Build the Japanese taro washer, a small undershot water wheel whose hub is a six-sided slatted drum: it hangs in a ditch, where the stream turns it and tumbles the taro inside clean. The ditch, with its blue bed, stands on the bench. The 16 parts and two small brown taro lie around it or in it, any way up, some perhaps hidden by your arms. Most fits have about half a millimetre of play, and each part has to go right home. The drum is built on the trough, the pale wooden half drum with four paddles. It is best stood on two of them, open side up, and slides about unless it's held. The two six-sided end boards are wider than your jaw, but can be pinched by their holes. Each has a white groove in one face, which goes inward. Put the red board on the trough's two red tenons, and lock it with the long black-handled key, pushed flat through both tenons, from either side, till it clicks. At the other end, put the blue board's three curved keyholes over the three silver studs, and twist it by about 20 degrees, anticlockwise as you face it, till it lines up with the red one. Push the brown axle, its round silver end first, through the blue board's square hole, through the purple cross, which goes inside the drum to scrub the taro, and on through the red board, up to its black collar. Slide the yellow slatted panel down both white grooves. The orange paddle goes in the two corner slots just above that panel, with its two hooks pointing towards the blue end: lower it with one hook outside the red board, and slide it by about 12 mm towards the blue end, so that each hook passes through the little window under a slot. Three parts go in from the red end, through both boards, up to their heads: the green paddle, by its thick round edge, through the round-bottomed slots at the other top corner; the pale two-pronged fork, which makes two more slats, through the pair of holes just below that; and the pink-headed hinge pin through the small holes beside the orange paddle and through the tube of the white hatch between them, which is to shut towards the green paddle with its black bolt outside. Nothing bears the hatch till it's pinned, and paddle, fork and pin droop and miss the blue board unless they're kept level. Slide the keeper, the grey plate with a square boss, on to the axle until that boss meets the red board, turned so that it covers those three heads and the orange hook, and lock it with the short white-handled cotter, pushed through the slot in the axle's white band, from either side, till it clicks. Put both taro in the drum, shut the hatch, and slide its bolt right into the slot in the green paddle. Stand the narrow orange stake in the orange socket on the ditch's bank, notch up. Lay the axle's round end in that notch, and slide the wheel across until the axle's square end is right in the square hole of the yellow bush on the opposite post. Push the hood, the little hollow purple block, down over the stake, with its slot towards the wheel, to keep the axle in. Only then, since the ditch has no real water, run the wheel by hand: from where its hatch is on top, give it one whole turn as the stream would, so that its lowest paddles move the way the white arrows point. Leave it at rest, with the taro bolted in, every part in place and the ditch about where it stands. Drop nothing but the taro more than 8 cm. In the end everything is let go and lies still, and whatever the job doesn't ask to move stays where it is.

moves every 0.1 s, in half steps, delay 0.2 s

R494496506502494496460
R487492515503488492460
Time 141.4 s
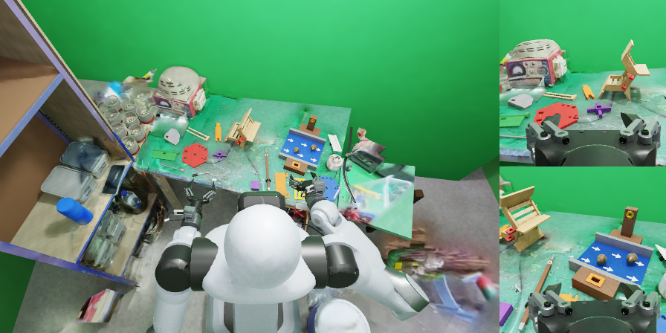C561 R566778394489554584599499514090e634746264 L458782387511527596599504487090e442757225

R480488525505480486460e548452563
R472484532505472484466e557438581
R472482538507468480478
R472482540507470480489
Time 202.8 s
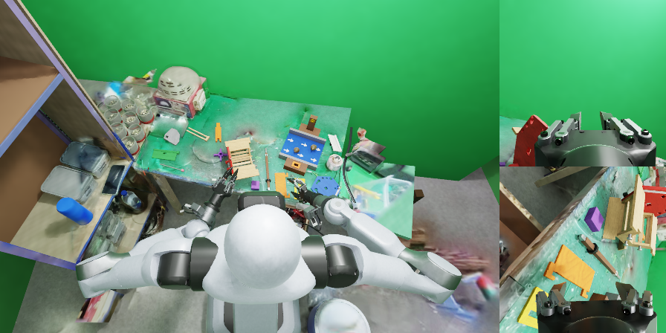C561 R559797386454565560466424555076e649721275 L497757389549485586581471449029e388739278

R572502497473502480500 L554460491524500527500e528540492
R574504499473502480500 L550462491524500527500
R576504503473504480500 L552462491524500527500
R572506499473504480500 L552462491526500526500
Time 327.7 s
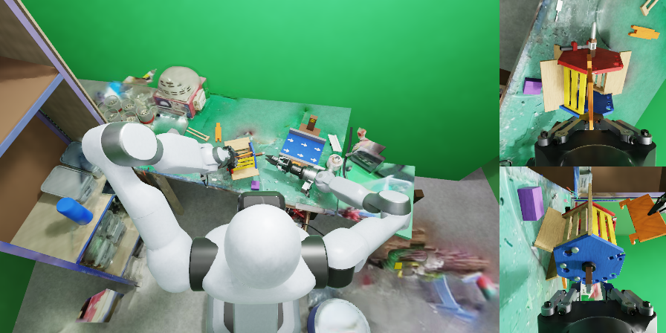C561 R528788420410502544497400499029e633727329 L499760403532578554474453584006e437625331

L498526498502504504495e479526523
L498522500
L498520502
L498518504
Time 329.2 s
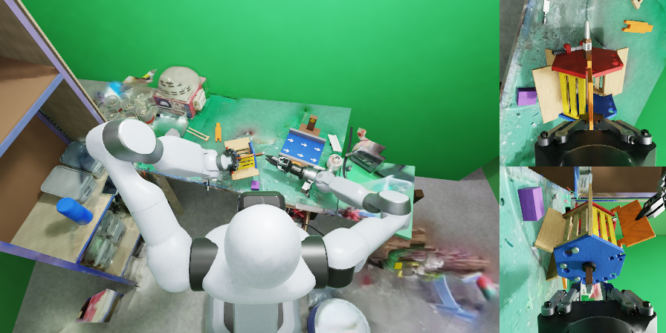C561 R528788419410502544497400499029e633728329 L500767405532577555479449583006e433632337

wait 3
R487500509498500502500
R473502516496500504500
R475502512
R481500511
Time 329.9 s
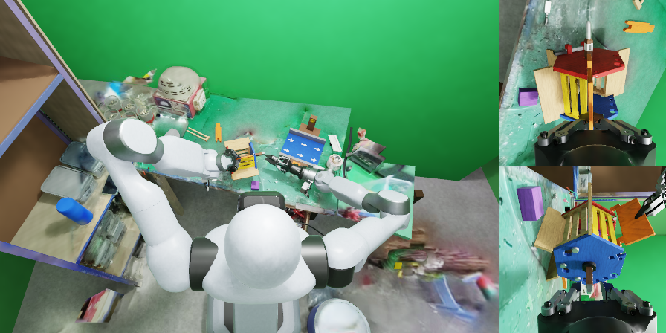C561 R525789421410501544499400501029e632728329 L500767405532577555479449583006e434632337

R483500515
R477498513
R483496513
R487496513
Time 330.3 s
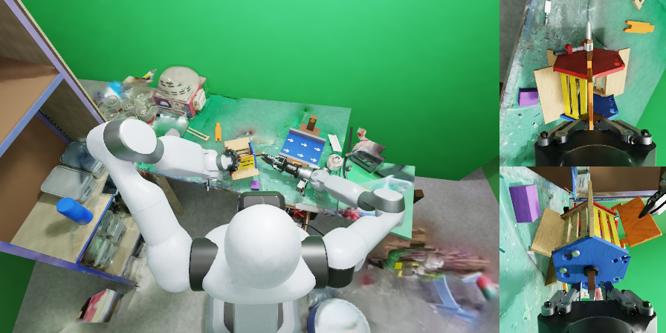C561 R521789422410501543499400501029e630730332 L500767405532577555479449583006e434632337

R487494515
R487494515
R487494513
R491496511
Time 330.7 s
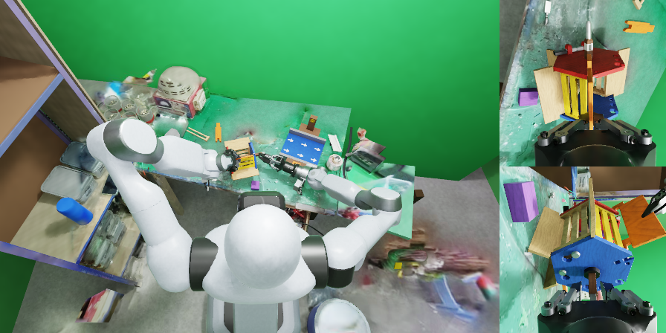C561 R519789423410501544499400501029e628731333 L500767405532577555479449583006e434632337

R495496508502502502472
R499494508502502502472
R500496504500500500483
R500498502500500500490
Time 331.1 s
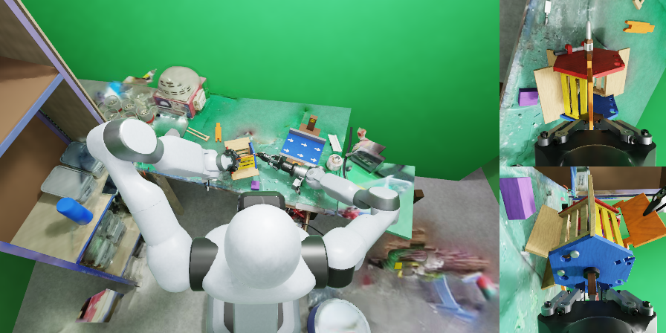C561 R518789424410501544500400501015e627731334 L500767405532577555479449583006e434632337

R500498504500500500490
R500498504500500500490
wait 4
L504500502500502500507
L510500505
L509502509
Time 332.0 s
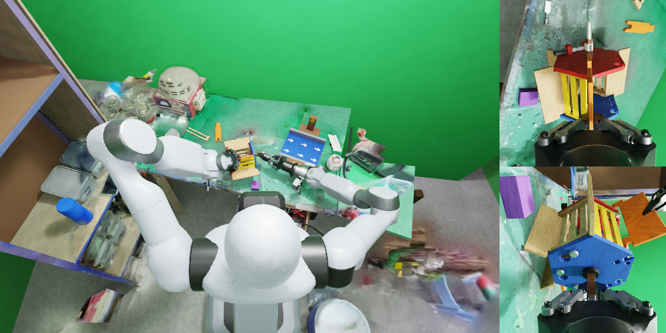C561 R518789425410501544500400501012e627731334 L500767404532577555479449584006e434632337

L504506508
L499510508e485516509
L499510508e483518509
L499510508
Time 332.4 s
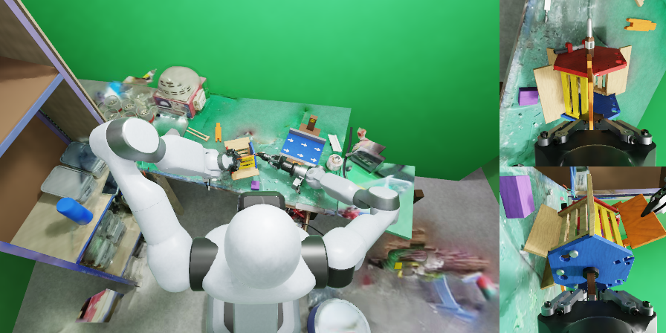C561 R518789425410501544500400501012e627731334 L501768406532577555480449584006e434633339

L500510506
L500510506
L500510506
L500506504
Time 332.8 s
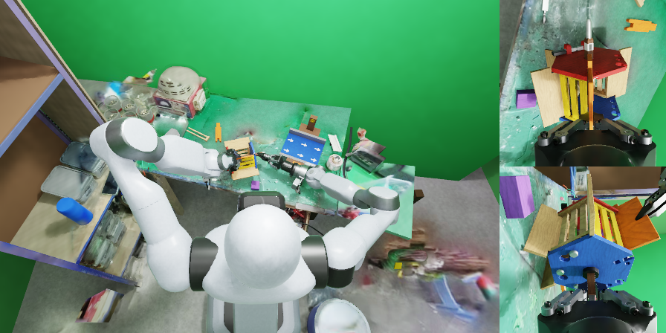C561 R518789425410501544500400501012e627731334 L500770407532577555479449584006e433636340

Le490508501
Le490506501
hold
hold
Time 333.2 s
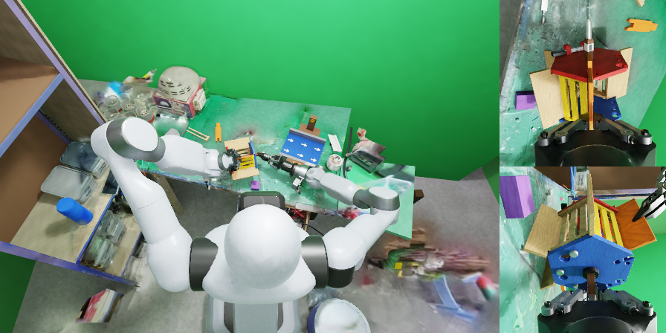C561 R518789425410501544500400501012e627731334 L500771407532577555479449584006e432637341

hold
L500498502498500498500
L500496502498498498500
L504496504
L508496503
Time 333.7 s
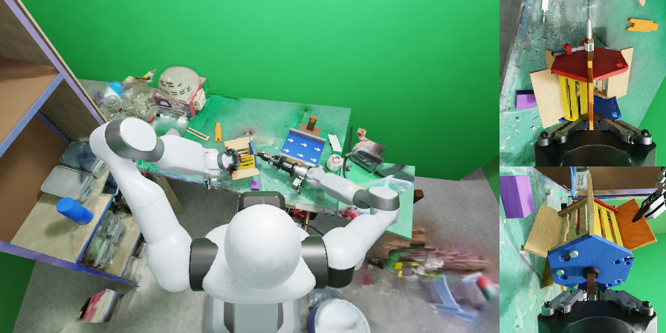C561 R518789425410501544500400501012e627731334 L500771407533577554479450584006e432637341

L508498503
L506500502500502500500
L504500502
L504500500500504502500
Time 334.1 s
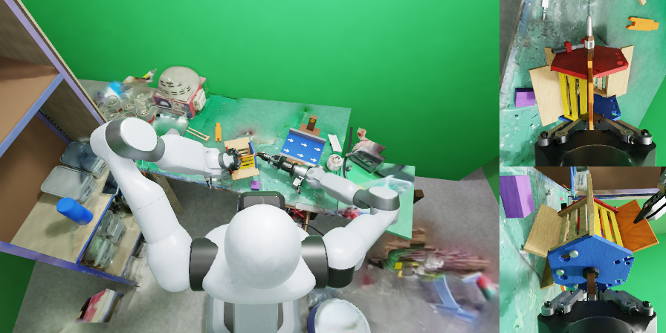C561 R518789425410501544500400501012e627731334 L502771408533577554479450584006e432637342

L508500501
L510498503500500500500e492508504
L508498501e490508503
L508498499
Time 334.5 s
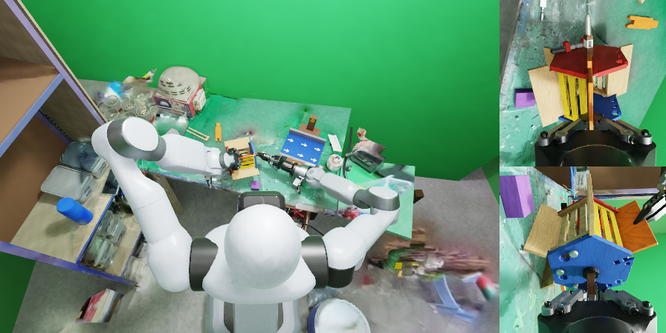C561 R518789425410501544500400501012e627731334 L502771408532578554480450584006e433637342

L506498500
L506498500
L506498500
L506498500
L506498500
L506498500
L506498500
L504498500
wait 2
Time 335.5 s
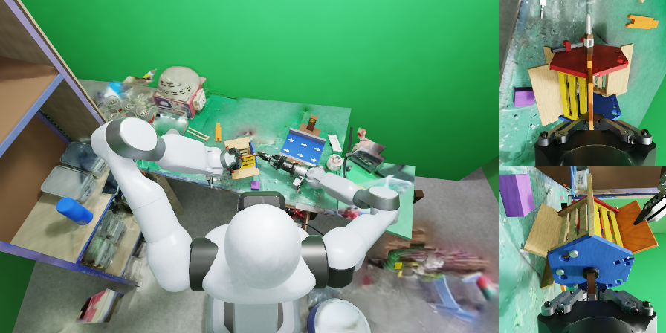C561 R518789425410501544500400501012e627731334 L503771408533578554480450584006e431638342

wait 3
L496498498500500498508
L492498499
L488498499502500498500
L482500499
L484500501
L488500503
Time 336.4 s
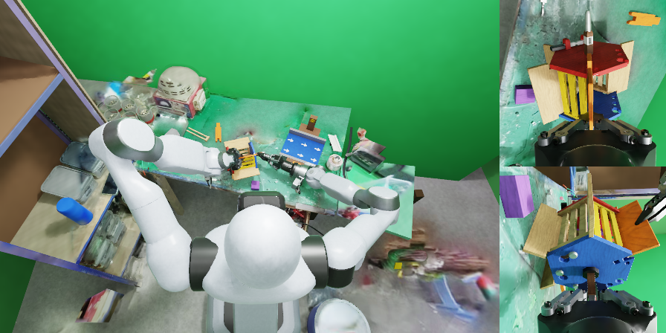C561 R518789425410501544500400501012e627731334 L503770408535577554479450584006e430638342

L488500503
L488500503
L488500503
L488500503
L490502503
L492502503
L494502502
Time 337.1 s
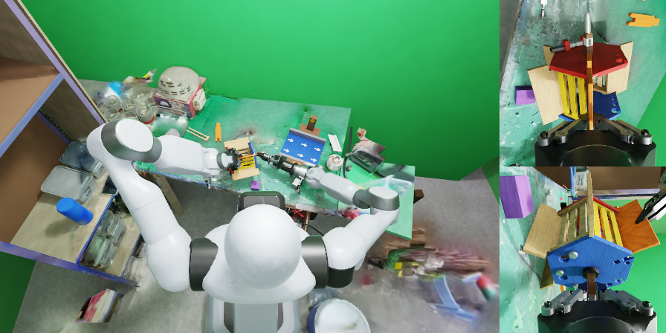C561 R518789425410501544500400501012e627731334 L502770408535577554479450584006e429638341

L496502502
hold
hold
L498500500504498500500
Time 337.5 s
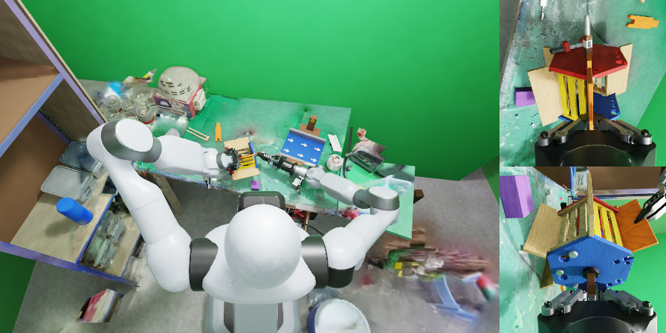C561 R518789425410501544500400501012e627731334 L501770408534577554479450584006e429638341

hold
L500500498504498498500
L500498500506496498500
L502498500
L506500500
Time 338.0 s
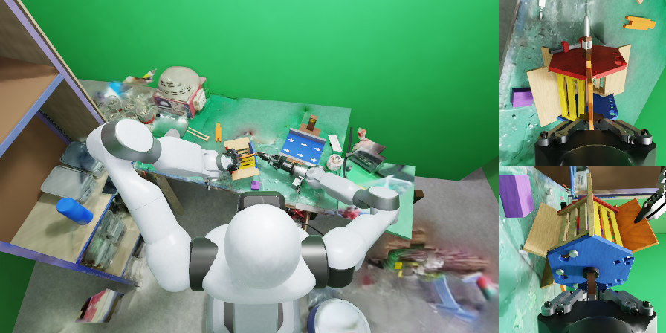C561 R518789425410501544500400501012e627731334 L501770408534575557478448582006e429639341

L508500499
L508500499500502500500
L506500500500504502500
L506500500
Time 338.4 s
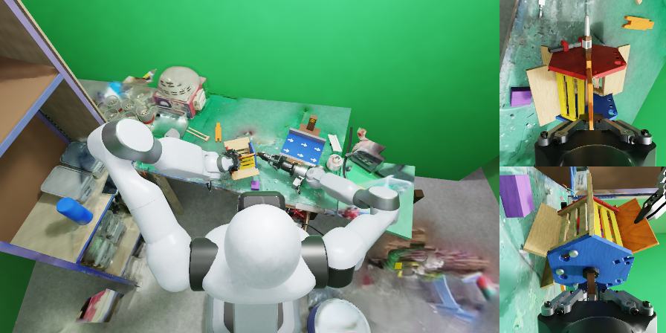C561 R518789425410501544500400501012e627731334 L501770408534574558477447582006e429639342

L506498500502504502500
L506498500
L508498501502500498500
L510496503
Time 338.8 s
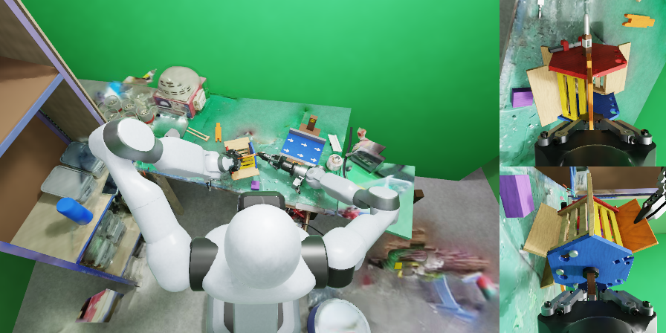C561 R518789425410501544500400501012e627731334 L502771408534575557480447582006e430639342

L508496503
L508496503
L506498502
L506496502
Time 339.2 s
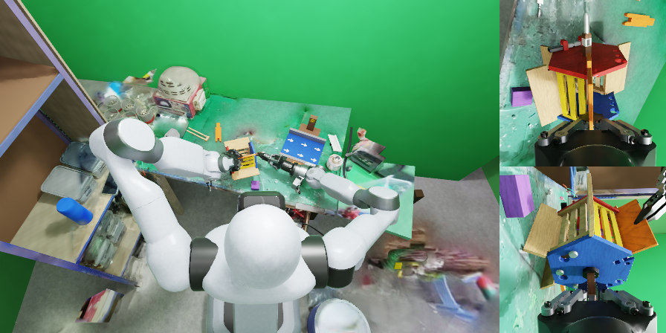C561 R518789425410501544500400501012e627731334 L503771408534575557479447582006e430639342

L506496502
L506498502
L506498502
L504498500
L504498500
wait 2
L498498498
L494498496500502498500
L490498497502502496500
L486498497
L488500499
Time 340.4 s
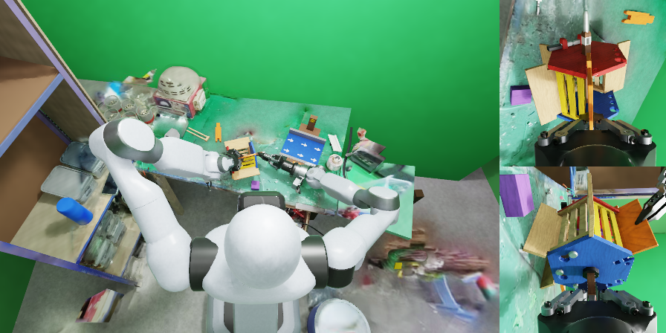C561 R518789425410501544500400501012e627731334 L503770408537573558479446582006e429639342

L490502499
L492502501
L492502501
L490502501
L490502501
L492502501
L496502500
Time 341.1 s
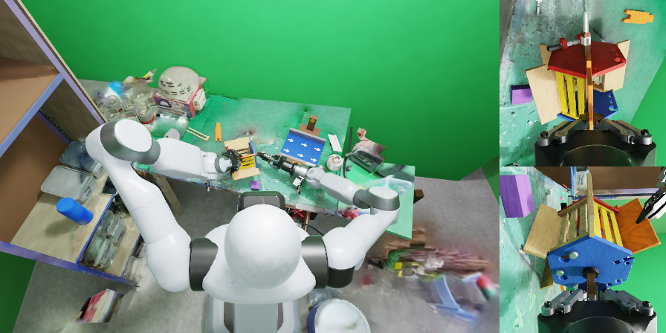C561 R518789425410501544500400501012e627731334 L502770408537573558478446582006e428639341

L496502500
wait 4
L500500500500502500500
L502500498500504502500
L504500500
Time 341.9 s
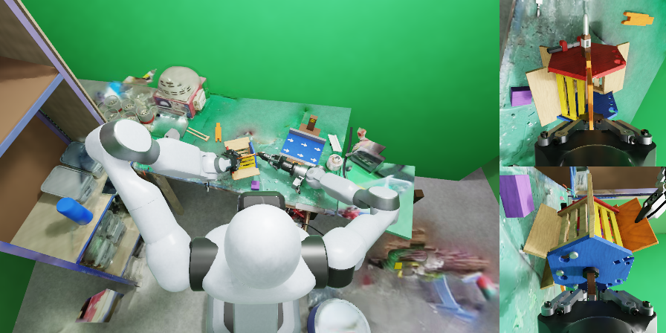C561 R518789425410501544500400501012e627731334 L501770408537573557479446582006e428639341

L508500501500504502500
L508500501
L508500503500500500500
L506498504
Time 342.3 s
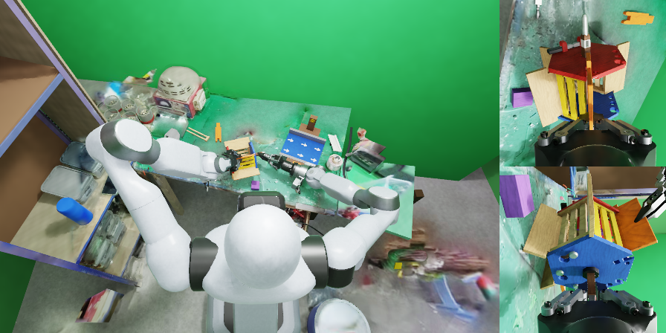C561 R518789425410501544500400501012e627731334 L501770407537574557481446582006e428639341

L506498504502498498500
L504498504502496498500
L506498502
L508500499
